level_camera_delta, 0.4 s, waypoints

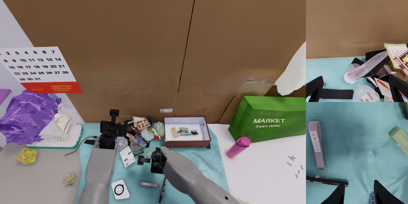R 12 866 252, -12 99 8, 9 -7 99, 39. L -209 722 437, -7 61 79, 99 15 -3, 89. Base. Camera 968, 0 77 63, 100 1 0

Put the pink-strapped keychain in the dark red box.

R475511470497501503501 L500500500500500500501
